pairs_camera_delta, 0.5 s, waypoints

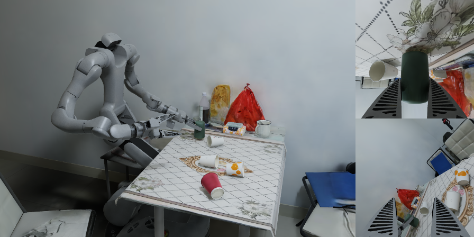R -7 32 1695, 84 -11 53, 26 94 -22, 93. L 141 53 2170, 89 44 14, 2 -35 94, 67. Camera 878, 0 -94 -34

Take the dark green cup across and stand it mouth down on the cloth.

R: position x=+0 y=+0 z=+0 grip=+2 | L: position x=+0 y=+8 z=+3 rotation rx=+0.1 ry=-0.1 rz=+0.1 grip=-6
